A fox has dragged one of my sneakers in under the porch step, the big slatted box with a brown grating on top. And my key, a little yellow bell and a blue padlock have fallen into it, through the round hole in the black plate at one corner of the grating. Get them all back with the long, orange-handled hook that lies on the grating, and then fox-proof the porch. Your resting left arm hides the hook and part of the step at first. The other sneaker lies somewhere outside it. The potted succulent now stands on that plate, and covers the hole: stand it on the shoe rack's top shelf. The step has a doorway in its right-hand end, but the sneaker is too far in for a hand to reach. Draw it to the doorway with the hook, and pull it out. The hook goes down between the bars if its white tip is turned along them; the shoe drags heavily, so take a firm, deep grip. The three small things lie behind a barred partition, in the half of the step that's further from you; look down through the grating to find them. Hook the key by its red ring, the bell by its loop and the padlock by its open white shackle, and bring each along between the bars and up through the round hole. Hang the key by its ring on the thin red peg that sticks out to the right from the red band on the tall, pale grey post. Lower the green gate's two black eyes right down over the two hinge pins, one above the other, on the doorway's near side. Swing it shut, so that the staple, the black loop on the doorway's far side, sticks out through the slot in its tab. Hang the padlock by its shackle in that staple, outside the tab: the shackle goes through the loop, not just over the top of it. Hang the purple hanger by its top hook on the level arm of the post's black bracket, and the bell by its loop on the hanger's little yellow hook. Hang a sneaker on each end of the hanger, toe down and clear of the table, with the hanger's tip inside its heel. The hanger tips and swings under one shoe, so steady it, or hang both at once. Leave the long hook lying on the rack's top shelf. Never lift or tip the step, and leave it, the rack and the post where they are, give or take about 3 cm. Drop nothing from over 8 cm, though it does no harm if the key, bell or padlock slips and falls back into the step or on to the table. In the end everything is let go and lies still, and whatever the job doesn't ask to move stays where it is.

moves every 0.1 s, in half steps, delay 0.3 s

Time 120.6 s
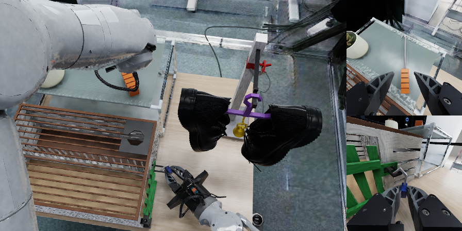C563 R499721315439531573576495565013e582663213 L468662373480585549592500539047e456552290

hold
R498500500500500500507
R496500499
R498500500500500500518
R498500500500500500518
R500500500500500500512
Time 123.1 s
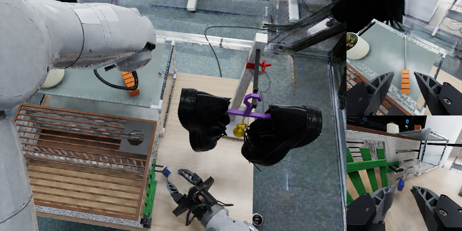C563 R504719309439530573576495565039e587660208 L468662373479585549592500539047e457551290

R529466462
R520478472
R510488487
R504494497
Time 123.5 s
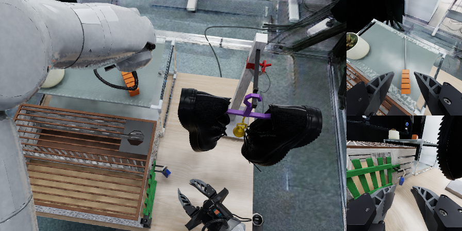C563 R512712299439530573576495565039e596653200 L468662373479585549592500539047e457551290

hold
hold
hold
hold
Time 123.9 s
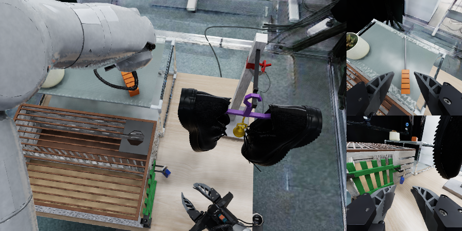C563 R514710297439530573576495565039e599651198 L468662373479585549592500539047e457551290

hold
hold
hold
hold
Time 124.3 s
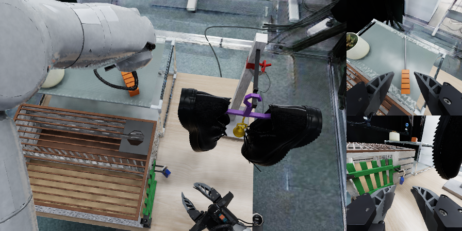C563 R514710297439530573576495565039e599651198 L468662373479585549592500539047e457551290

hold
hold
hold
hold
